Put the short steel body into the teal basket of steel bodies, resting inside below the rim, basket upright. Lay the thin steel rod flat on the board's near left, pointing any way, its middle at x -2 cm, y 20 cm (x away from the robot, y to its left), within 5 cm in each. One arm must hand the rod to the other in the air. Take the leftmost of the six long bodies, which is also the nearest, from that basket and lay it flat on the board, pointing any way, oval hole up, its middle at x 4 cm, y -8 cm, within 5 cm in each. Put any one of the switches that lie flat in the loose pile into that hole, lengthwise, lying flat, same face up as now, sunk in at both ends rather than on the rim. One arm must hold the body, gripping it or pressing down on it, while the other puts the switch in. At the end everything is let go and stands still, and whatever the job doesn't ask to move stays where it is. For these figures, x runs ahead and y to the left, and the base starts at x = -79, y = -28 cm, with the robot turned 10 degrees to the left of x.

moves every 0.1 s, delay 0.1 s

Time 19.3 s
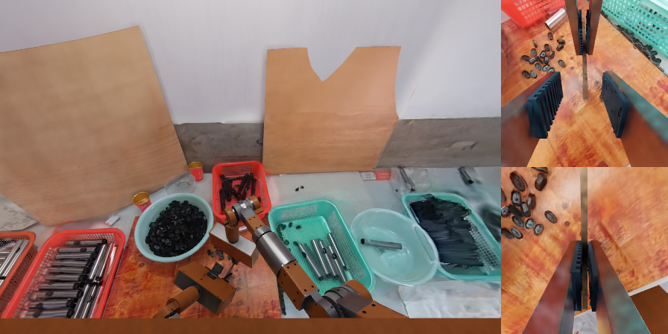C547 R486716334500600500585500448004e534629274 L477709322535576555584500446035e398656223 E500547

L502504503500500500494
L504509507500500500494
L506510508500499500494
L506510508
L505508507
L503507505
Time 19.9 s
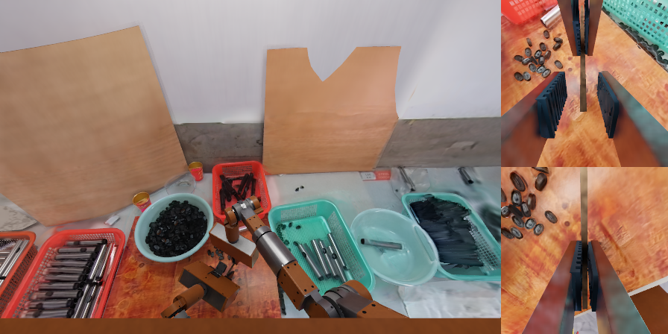C547 R486716334500600500585500448004e534629274 L479713324534576555585500447027e400657225 E500547

L502503503500500500473
L501500501500500500474
L500500501500500500483
hold
hold
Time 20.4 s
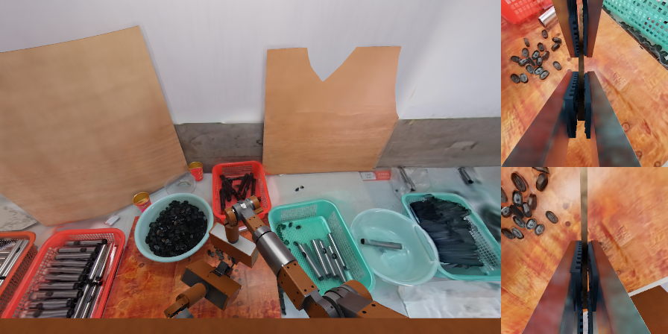C547 R485716334500600500585500447004e534629274 L480715325534576555585500447005e401657227 E500547

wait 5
R500500500500500500522
R501500500500500500522
R500500500500500500516
hold
hold
hold
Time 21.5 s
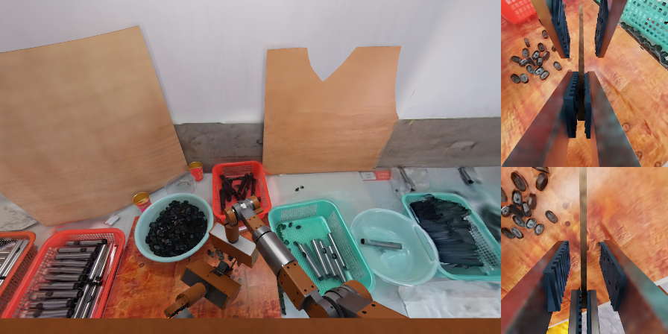C547 R486716334500600500585500448026e535629274 L480715326534576555585500447005e401657226 E500547

hold
R503492505
R506484509
R509483516502499500506 L490500493
R511484522505497500506 L481501487500499500496
R510494525511492498517 L467506482500495500496
R509503525517487497515e515517490 L456509480499491500496
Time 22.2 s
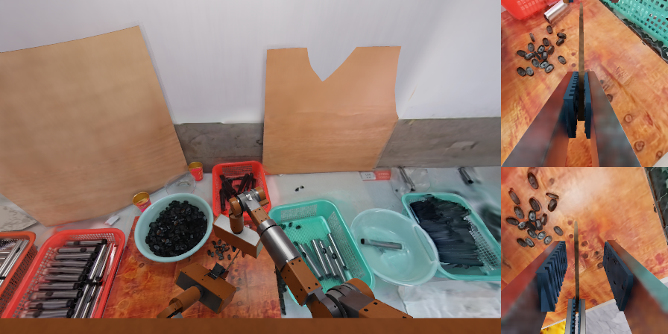C547 R489709342500600506587503451035e537631273 L474715323533576556586500449005e398656222 E500547

R506510520522483496521e520526478 L447513479499487501496
R506514519525481494514 L442516479500485501496
R504516514525481494520 L441518478499484500496
R503516515525481495514 L440518479499484500496
R504517515524481495521 L440517479499483500496
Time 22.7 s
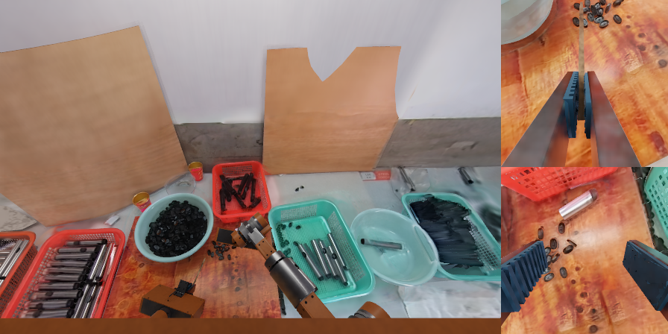C547 R492714354500588548599509485070e547642263 L445722314518576562596500472005e392650202 E500547

R504517516524481495515 L440516479499483500496
R503518518519485496507 L447517481500486500496
R503520519514489496500 L453517484500488501496
R501518516508494498500 L467516489499492501496
R499513514503497499500 L479515494499495500496
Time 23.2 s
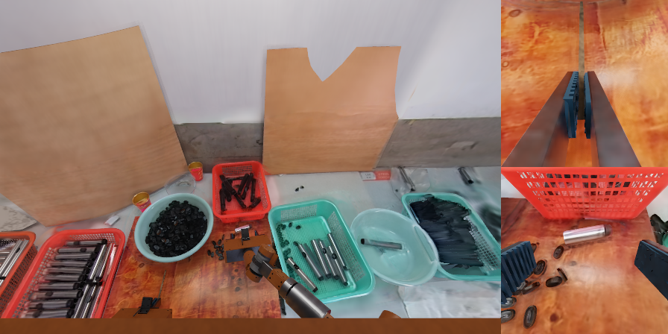C547 R492723363488566574599501514087e557649259 L417730306501576565600500498005e395644188 E500547

R499506508 L489511497
R500501502 L494508499
L498504500
hold
hold
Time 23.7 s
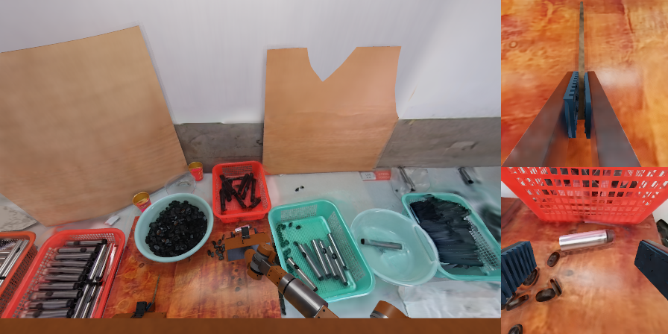C547 R492725366487564575599500516087e556647263 L413735304499577564600500501005e396644188 E500547

hold
R500507508 L500500500500500500516
R500514516 L500500500500500500516
R500515520500499500500 L500500500500500500510
R499515520
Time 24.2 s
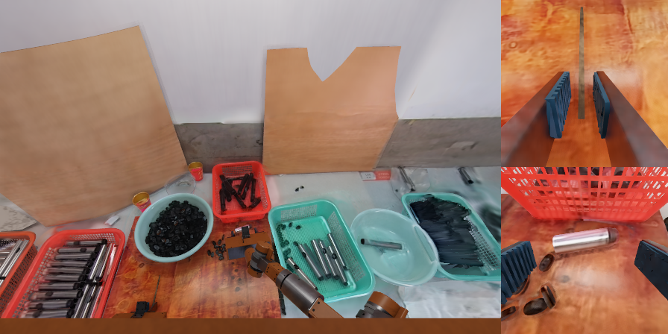C547 R492729370487565575599501517087e553644267 L413735304499577564600500501020e396644187 E500547

R499512517 L500494496
R496508515 L500487493
R497504510 L500486490
R498505506 L501489490
R500502503500499499479e483484507 L500490492
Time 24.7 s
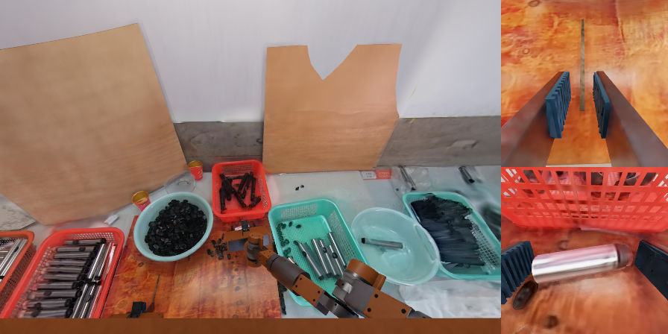C547 R490731381485564575598501519087e543632283 L412726305498576565600500503020e395640186 E500547

R499499502501499499479 L501492494
R499500500500500500487 L501497496
R500501500500500500489
R500500500500500500489
R501501500500500500489
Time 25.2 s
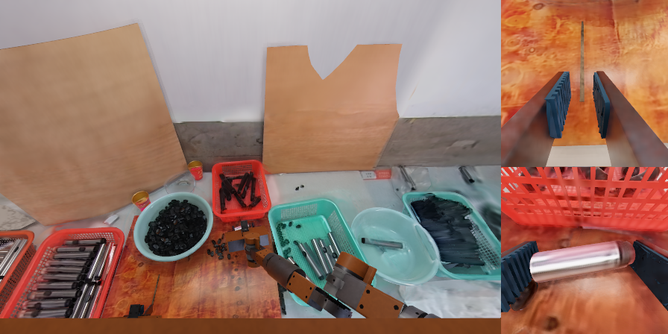C547 R489731381485564575598500520078e539629284 L412724303498576564600500503020e395638184 E500547

hold
hold
hold
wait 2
R502492491 L513498509499504500505
R503484481 L526495518498509501505
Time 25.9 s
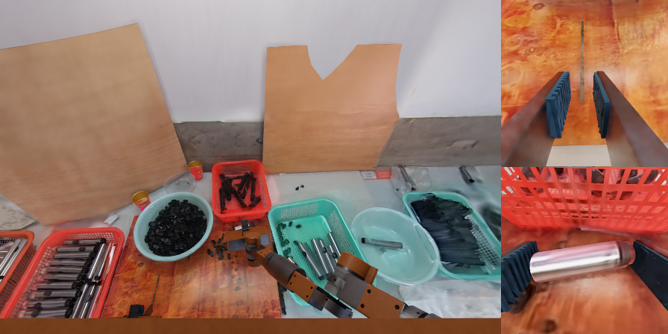C547 R488730381484564575598500521078e542631282 L413724303498577564600500502021e394639186 E500547

R516480474499503501490e541544447 L540493530497513501508
R514478468 L548494535496515501506
R512472471499499500490 L552492540496517501507
R516470476497499499490 L552493540496517501505
R525468488494498498490 L552493542497517501508
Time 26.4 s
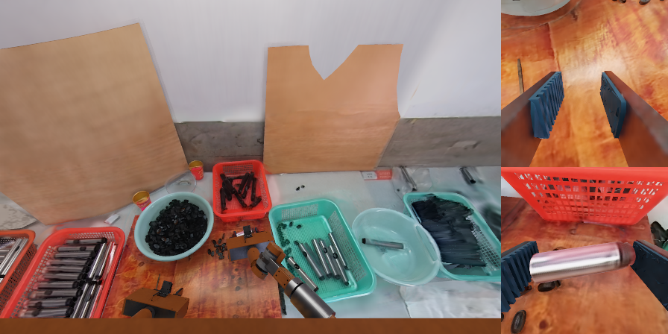C547 R493718367485566573598500521078e560649261 L436721318513582556597501476034e388649209 E500547

R531466498493497498490 L553493541496517502506
R543475508492496497490 L552493541496517502507
R550483512490495496490 L553493541496516501505
R558491517490496496490 L545498537497513501500
R560497518490496496490 L539501534498511501500
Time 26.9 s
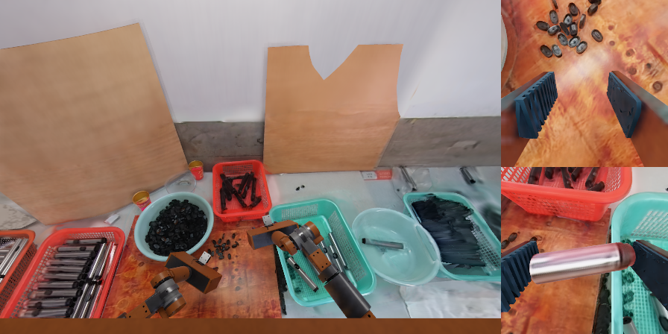C547 R516705368483580558596499529078e578651265 L466719339526587541584500446045e393655246 E500547

R561503517490496496490 L525506523499506500500
R558505517490496496490e530493522 L515506516500503500500
R554516515490496495490e523492522 L506506506
R549525514490496496490 L502501503
R544536512489496496490
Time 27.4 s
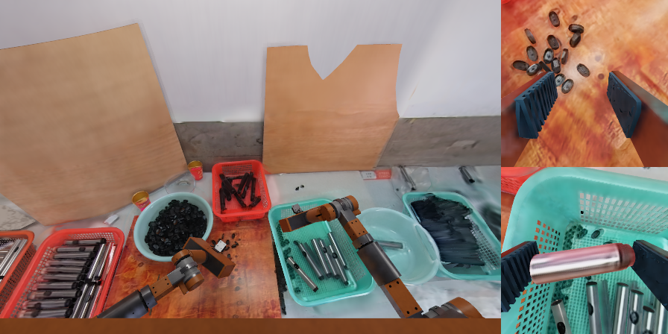C547 R541710375485590541593499537078e592648276 L472722345527588538581501441045e399654259 E500547

R541543511489496496490
R533540510491496497490
R527536508492497497490
R517528505495498498490
R508521503
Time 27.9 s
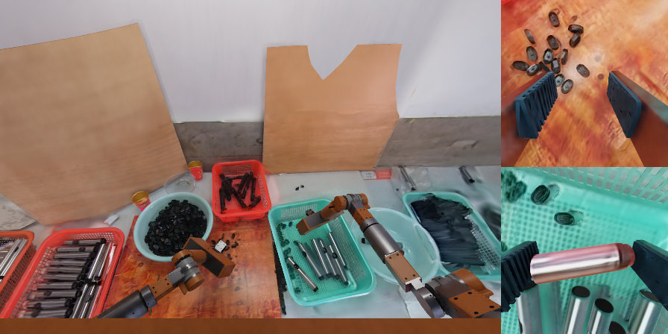C547 R559730379488596524590500544078e595642288 L472722345527588538581501441045e399654259 E500547

R503515501
R501510500
R501505499499500499514
R501501500499500499511
R500501500500500500507
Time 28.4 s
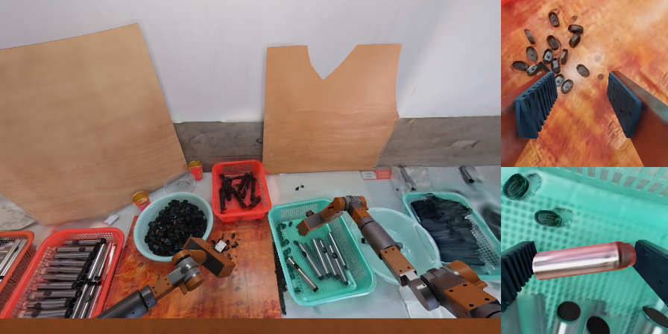C547 R560735380488596523589500545084e593640292 L473722345527588538581501441045e400654259 E500547

hold
hold
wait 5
R500490496499500500500 L502501499500489500500
R499479493498499500500 L503502497500479500500
R495476482497497500487 L508503493499473499500
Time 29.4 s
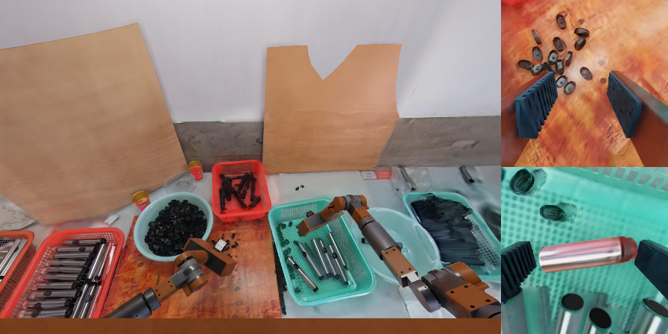C547 R559732379488597522589501545088e594641290 L473722346523588542586501450045e405654256 E500547

R493478470495495500487 L509502494500468499500
R490485454491493500483 L511501494500468499500
R487490446490492500488 L510501495499469499500
R485492443490491501483 L508501497499477499500
R486492441489491501487 L507501498500484499500
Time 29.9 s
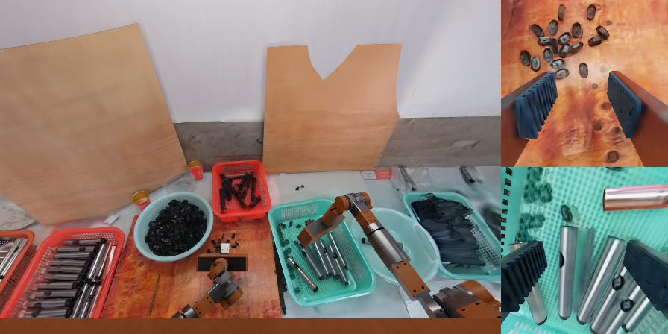C547 R554722354486599504583510555061e598645281 L477722344498588548600499507045e431653245 E500547

R489495447490492500489 L503501499500492500500
R491498453492493500493 L503500499
R495502466495495500500
R500504477497497500500
R501502489
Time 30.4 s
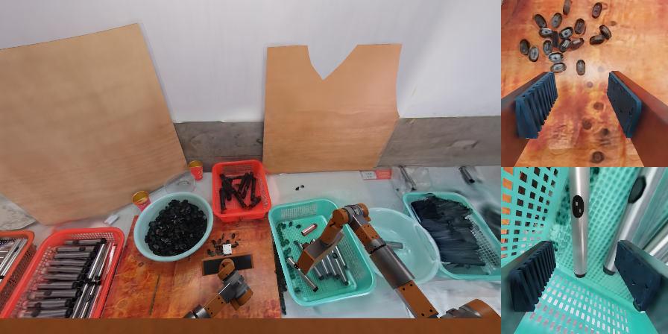C547 R550721333486598490576517562052e600649274 L477723343494588547599500514045e437652244 E500547

R500501497
hold
hold
R503508493500501500483 L499506506500499500478
R506515486500503500483 L499512512500499500478
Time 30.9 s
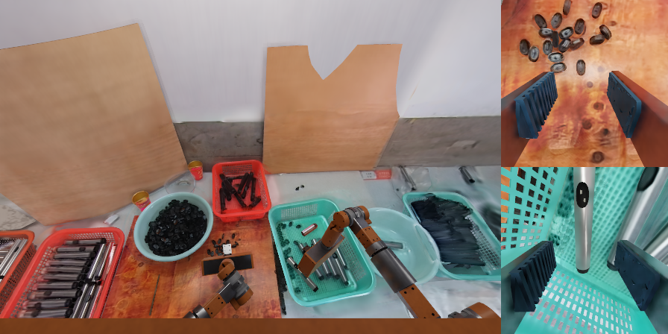C547 R550722331486598489576518562048e601649272 L477723344494588547599500514041e437652245 E500547

R506522483499503500490 L498515516500499500483
R505525485 L498516517500499500492
R502524489 L498514514
R500521493 L498511511
R499514496 L498508507
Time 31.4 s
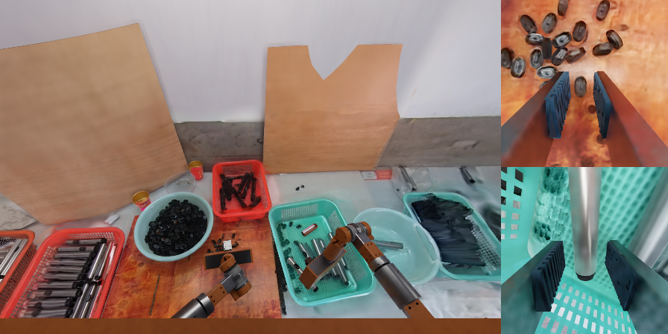C547 R552733325485598489578518560035e602651265 L476730351493588547599500515020e437651253 E500547

R499509498 L499506505
R499504499500501500476 L499503503500500500487
R500501500500501500476 L499501501500500500487e495501504
R500501500500500500485 L500501500500500500495e495502503
R500501499500500500489
